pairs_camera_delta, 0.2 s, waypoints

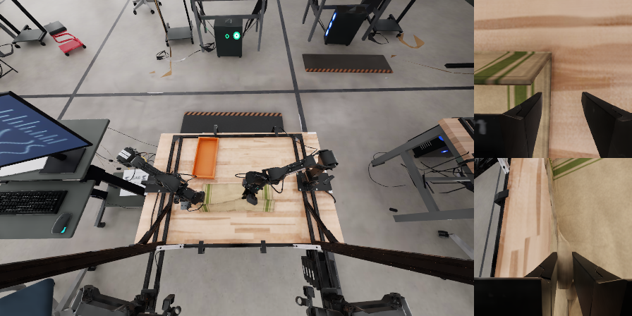R 39 227 910, -61 63 47, 2 -59 81, 12. L -260 268 940, 17 61 77, -98 9 15, 35. Camera 1029, -2 -42 -91

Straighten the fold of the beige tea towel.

R: position x=+0 y=-4 z=+13 rotation rx=-2.0 ry=-0.1 rz=+0.1 grip=-7 | L: rotation rx=+0.0 ry=-0.1 rz=+0.0 grip=+1
